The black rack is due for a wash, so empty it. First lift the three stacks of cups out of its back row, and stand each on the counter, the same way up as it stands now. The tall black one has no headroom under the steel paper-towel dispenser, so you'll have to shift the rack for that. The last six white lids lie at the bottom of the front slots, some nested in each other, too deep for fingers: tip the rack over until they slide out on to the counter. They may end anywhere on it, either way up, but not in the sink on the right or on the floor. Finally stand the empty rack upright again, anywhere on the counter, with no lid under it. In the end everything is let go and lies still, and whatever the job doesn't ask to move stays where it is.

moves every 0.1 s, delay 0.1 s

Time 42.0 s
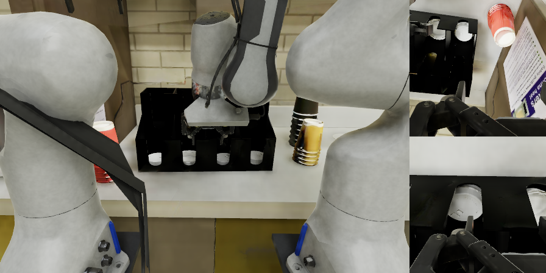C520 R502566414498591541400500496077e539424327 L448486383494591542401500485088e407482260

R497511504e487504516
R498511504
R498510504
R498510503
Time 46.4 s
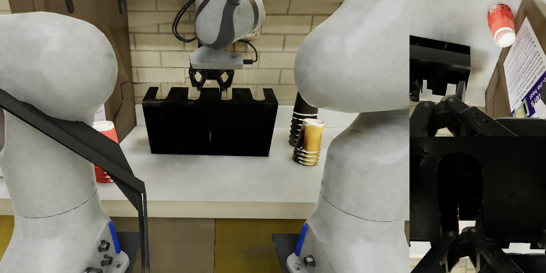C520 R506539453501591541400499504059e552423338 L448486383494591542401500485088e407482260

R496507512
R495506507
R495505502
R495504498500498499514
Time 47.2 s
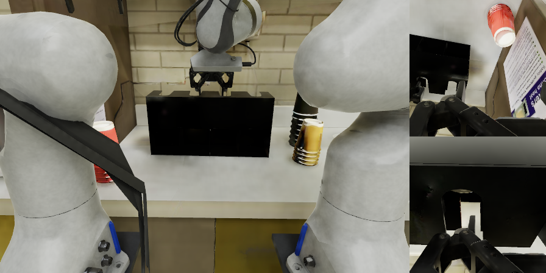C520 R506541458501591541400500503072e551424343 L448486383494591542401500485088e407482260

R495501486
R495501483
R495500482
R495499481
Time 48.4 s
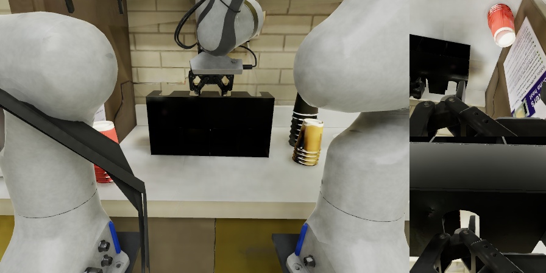C520 R506542453501591541400500502072e552423340 L448486383494591542401500485088e407482260

R496496489
R496496489
R496496489
R496496489
R496496489
R497496490
R498497492
R500498495
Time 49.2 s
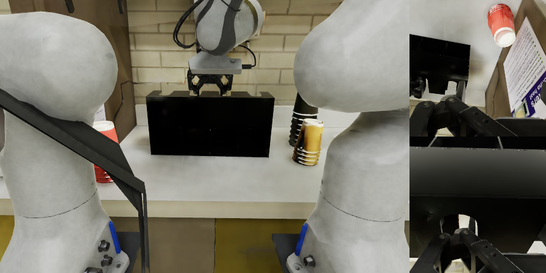C520 R505541451501591541400500502072e552423338 L448486383494591542401500485088e407482260

R501499498
hold
hold
hold
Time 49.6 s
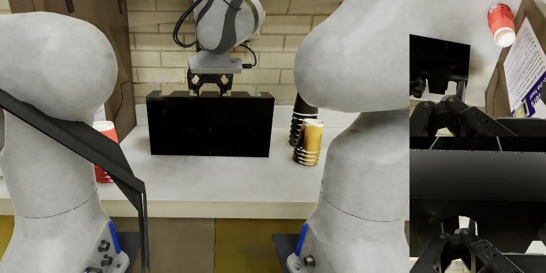C520 R505541450501591541400500502072e552423337 L448486383494591542401500485088e407482260

R500501500499500500460
R500501500499500500460
R500501500499500500460
R499502500499499500460
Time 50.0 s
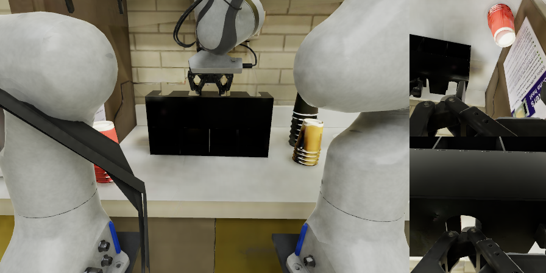C520 R505541451501591541400500503059e552423337 L448486383494591542401500485088e407482260

R499502500499499500460
R499502500499499500460
R499490499
R499479497499500500490
R499465493496500500490
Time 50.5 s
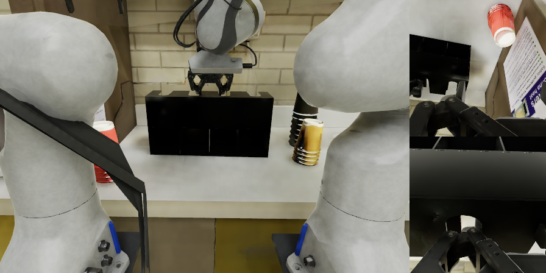C520 R505541450501591541400500502060e552423337 L448486383494591542401500485088e407482260

R499451490494500500490
R499445489489500500490
R499442492486498500490
R498443497483498501490
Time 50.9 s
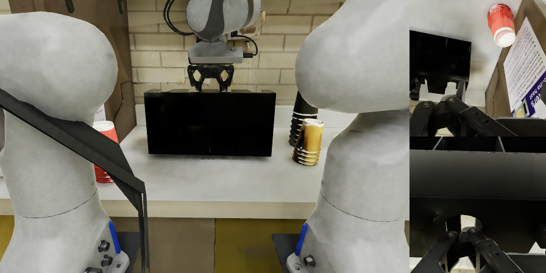C520 R506535444502596529400501504060e553422332 L448486383494591542401500485088e407482260

R496445501482498502490
R494450505482498502490
R493455506482498503490
R491462509484498503490
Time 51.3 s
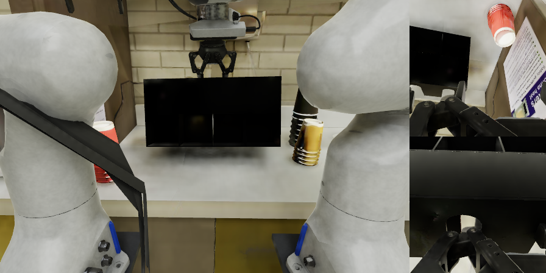C520 R507527441503599512400502504060e554422332 L448486383494591542401500485088e407482260

R490468510485498503490
R490474510490498503490
R491477508493498503490
R492478505496498503490
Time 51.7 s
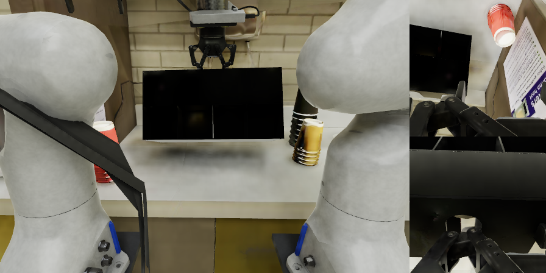C520 R507524441502600498400502503060e553423337 L448486383494591542401500485088e407482260

R493477502497499502490
R494476500498499502490
R494476500498499503490
R493476499498499503490
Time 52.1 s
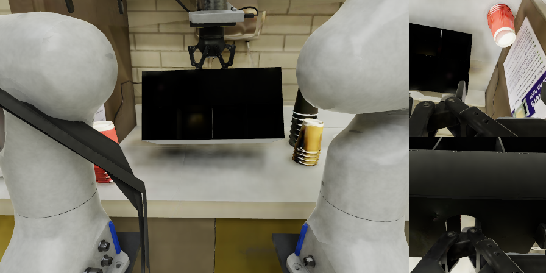C520 R506524440502600496400502503060e552423338 L448486383494591542401500485088e407482260

R494475498498499503490
R494475497498499503490
R494474496498499503490
R497479493503499503490
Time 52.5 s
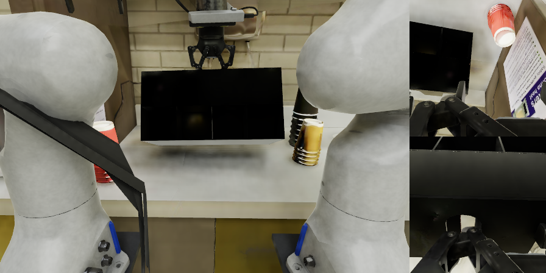C520 R506524439502600494400502503059e553423337 L448486383494591542401500485088e407482260

R499484490508499503490
R501493483514499503490
R503500477519499502490
R503506469521499501490
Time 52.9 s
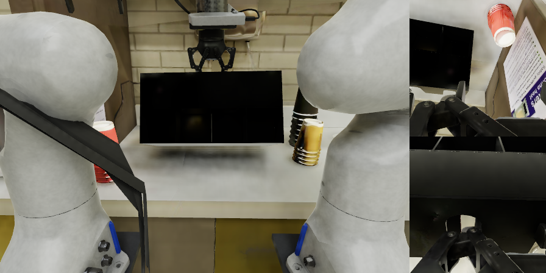C520 R506526436501600499400501502059e554422333 L448486383494591542401500485088e407482260

R504508464523500500490
R504501472518500500490
R505504472516501500490
R504507474515501500490
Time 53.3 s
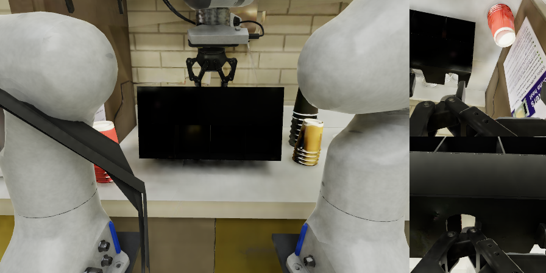C520 R506534425501599517400500501060e557422318 L448486383494591542401500485088e407482260

R503510479513501500490
R502513482511501501490
R501510489508501501490
R500507496506501501490
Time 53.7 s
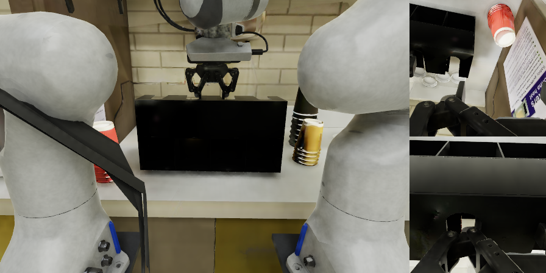C520 R506540417501597525400501502060e558424311 L448486383494591542401500485088e407482260

R499500502505501501490
R499496506504501501490
R499495505503501501516
R499495505503501501516
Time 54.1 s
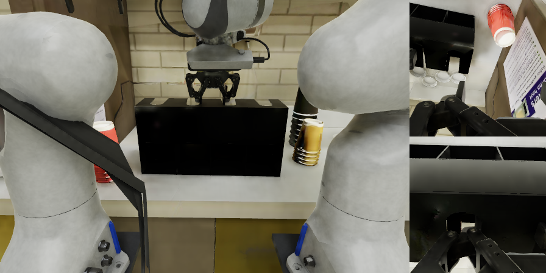C520 R506541416501596527400500502060e559424309 L448486383494591542401500485088e407482260

R499495505503501500516
R500496504502500500510
R500496516499500500500
R501496529496500500500
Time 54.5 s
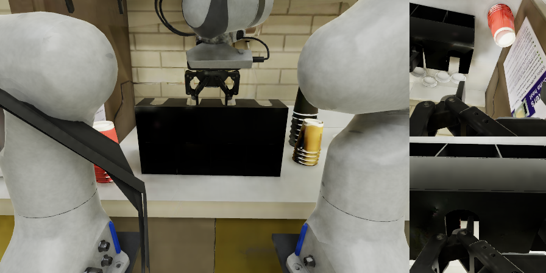C520 R505540417500596528400500502076e558424310 L448486383494591542401500485088e407482260

R501496544493500500500
R501497554489500499500
R500500555487500499500
R498508556486499499500
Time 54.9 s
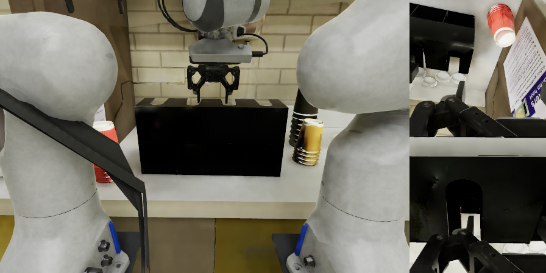C520 R507538428500597524400499503076e556423319 L448486383494591542401500485088e407482260

R497515555486499499500
R496518548487499499500
R496523543489499500500
R496524536491499500500
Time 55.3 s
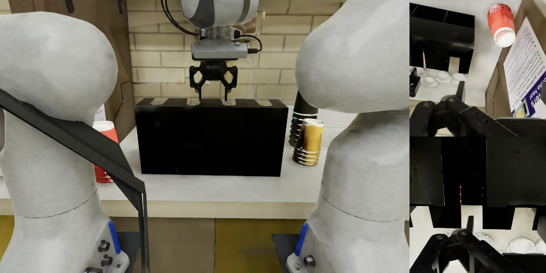C520 R507541441500599515400500503076e552423335 L448486383494591542401500485088e407482260

R497523531492499500500
R497521526493499500500
R498515521494499500500
R499513518494499500500
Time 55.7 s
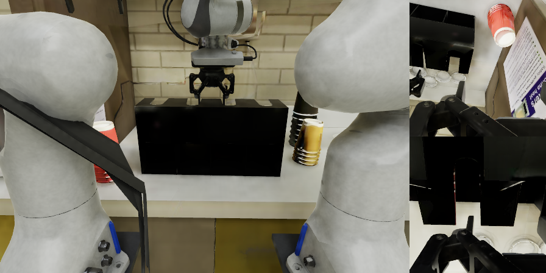C520 R506547447500599511400500503076e550425346 L448486383494591542401500485088e407482260

R500510515495499500500
R501509514495499500500
R502509513496499500500
R502509512496499499500
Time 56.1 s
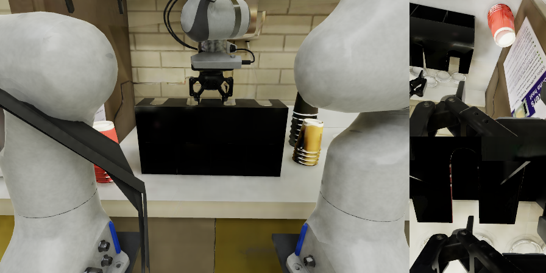C520 R506550450500600509400499503076e549426351 L448486383494591542401500485088e407482260

R502509512496499499500
R501508511496499499500
R502507509496499499500
R503505508496499499500
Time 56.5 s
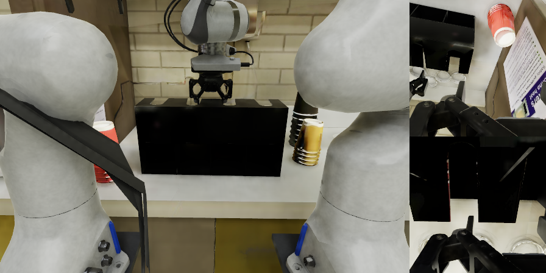C520 R505552452500600508400499503076e549427353 L448486383494591542401500485088e407482260

R503503506497499499500
R503502505497499499500
R503502505497499499500
R504502505497499499500
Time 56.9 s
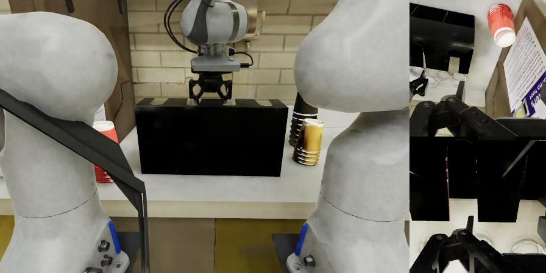C520 R506552453500600508400499503076e549427354 L448486383494591542401500485088e407482260

R504502504497499499500
R504502504497499499500
R503502504497499499500
R503502504497499499500
R503502504497499499500
R503502504497499499500
R503502504497499499500
R503502505
R502502504
R501501502
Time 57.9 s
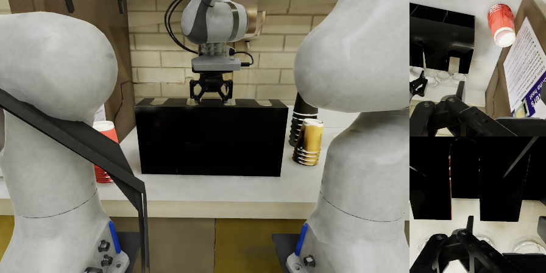C520 R506552453500600506400500502076e548428355 L448486383494591542401500485088e407482260

hold
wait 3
R499510499
R499520499
R499530499
